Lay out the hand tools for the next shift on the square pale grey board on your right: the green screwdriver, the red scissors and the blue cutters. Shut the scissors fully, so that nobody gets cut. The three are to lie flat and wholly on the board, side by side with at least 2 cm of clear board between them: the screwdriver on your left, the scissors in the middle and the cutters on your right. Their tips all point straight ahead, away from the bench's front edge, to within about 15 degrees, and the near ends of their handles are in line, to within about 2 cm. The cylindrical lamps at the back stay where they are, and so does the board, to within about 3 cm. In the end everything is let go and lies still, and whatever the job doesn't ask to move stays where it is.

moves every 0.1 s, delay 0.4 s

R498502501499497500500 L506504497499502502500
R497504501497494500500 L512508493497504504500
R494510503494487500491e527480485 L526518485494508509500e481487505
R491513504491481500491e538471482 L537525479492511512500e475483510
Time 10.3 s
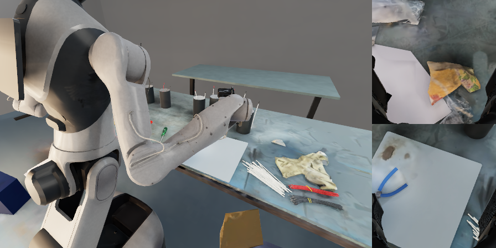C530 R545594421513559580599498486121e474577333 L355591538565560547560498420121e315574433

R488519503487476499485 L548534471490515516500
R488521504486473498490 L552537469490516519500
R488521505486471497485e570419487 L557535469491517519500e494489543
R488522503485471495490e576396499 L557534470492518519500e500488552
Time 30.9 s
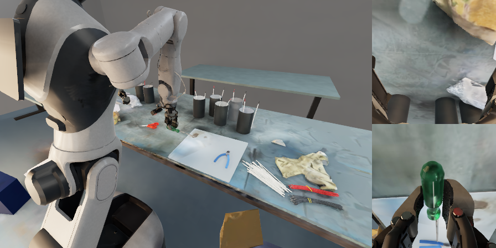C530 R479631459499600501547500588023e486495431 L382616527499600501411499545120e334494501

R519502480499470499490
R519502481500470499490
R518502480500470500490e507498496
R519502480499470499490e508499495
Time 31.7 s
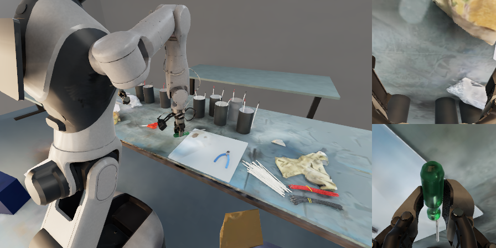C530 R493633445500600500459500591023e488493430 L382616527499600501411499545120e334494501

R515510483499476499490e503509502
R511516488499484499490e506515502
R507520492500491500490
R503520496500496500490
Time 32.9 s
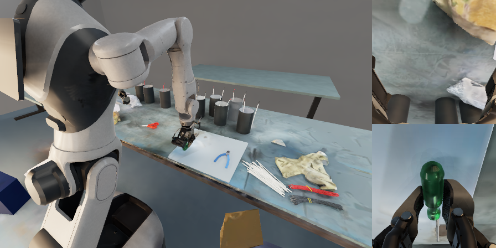C530 R502645436500600500415500552026e490503432 L382616527499600501411499545120e334494501

R502500499
R502500499
R502500499
R502500499
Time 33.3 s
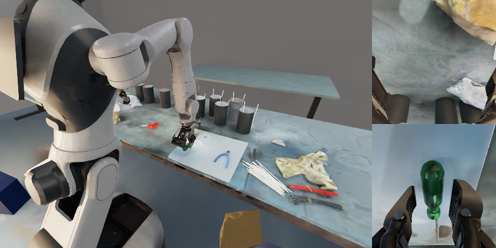C530 R502645436500600500415500552042e490503432 L382616527499600501411499545120e334494501

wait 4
R500494500
R500489500
R495481506500502500506
R490475511500504500506
R476477527501510500518
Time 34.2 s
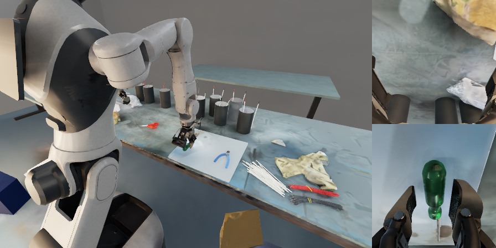C530 R502645436500600500415500552042e490502432 L382616527499600501411499545120e334494501

R467481537501515500515
R454488548502518501529e494494501
R451493554502520500522e497504503
R446497557502521502527
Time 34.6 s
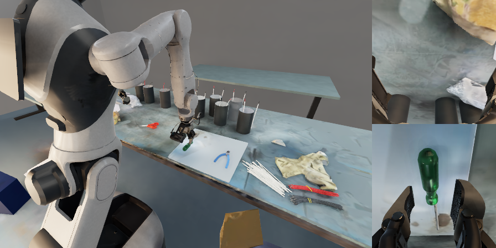C530 R499637439501600498420502560053e488496431 L382616527499600501411499545120e334494501

R446498555501521502517
R446501555501521501515
R446503555502520501507e488531512
R445504554501520501500e487538512
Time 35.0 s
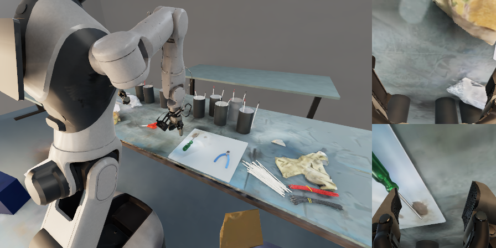C530 R482633458501600499442502581086e484496433 L382616527499600501411499545120e334494501

R444505553501522502500
R449505549501520501500
R454506543501517501500
R467504531501511501500e478532504
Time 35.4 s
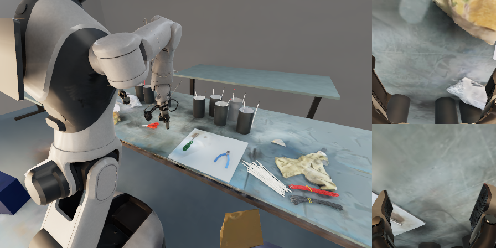C530 R463634479501600499470502596100e477506438 L382616527499600501411499545120e334494501

R476503519501506501500e486524501
R487502508500504501500
R493501503
R497500501
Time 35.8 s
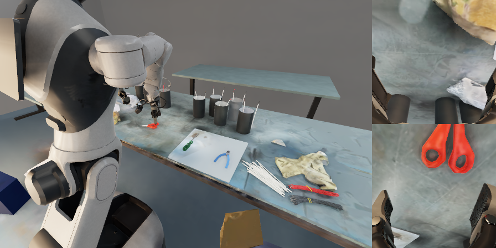C530 R447635496501600500494501600100e468519441 L382616527499600501411499545120e334494501

R497499500
R498499500
R498499500
R498499500
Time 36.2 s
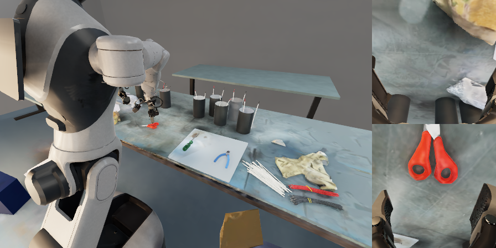C530 R445636498501600500498500600100e465524441 L382616527499600501411499545120e334494501

R498499500
R498499500
R497500500
R497500500
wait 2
R499502498501499502500
R500505496501499503500
R503511491502499504514
R503515489503499506514
R504518487501499506515
R505519489501500505507
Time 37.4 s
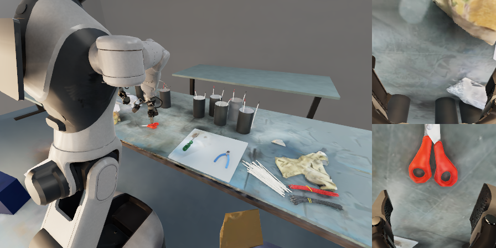C530 R444637497498600500497500600101e467524441 L382616527499600501411499545120e334494501

R504520493
R503520495
R502514499
R503509500500498498500
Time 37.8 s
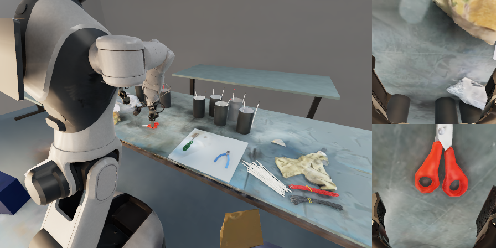C530 R444643494490599505496495600119e470525440 L382616527499600501411499545120e334494501

R502503501500499499489
R503499502499499498489
R502497500499508496477
R501497499500517495481
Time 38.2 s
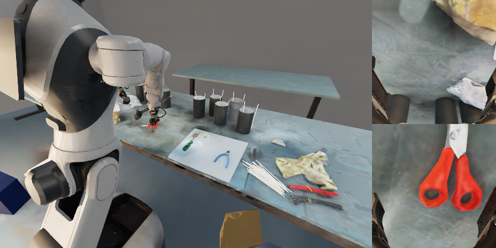C530 R444649492488599504497496600119e465526441 L382616527499600501411499545120e334494501

R498498496499520495474e511502499
R496499494498521495481e509505499
R494500494497516498474
R497500493497509498482
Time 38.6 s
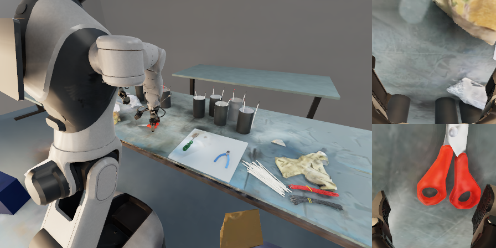C530 R445648493493600504509497600098e462526441 L382616527499600501411499545120e334494501

R498501494498503498469
R498502494498500499477
R498502495499500500483
R498502495499500501483
